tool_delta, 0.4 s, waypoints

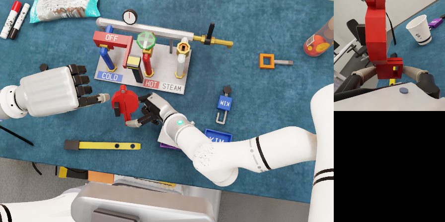R -107 640 132, -96 18 -21, -7 58 81, 41, tips -4 67 126, -2 129 133, -9 86 77, -27 85 72, -46 91 69. L -149 495 140, 60 78 15, 79 -61 2, 39, tips -2 66 135, 0 127 143, 10 86 85, 28 87 81, 46 93 78. Camera 755, -1 97 22, 100 1 0

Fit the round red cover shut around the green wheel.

R493498516496503516459t500499500i500500500 L442485502523542530497
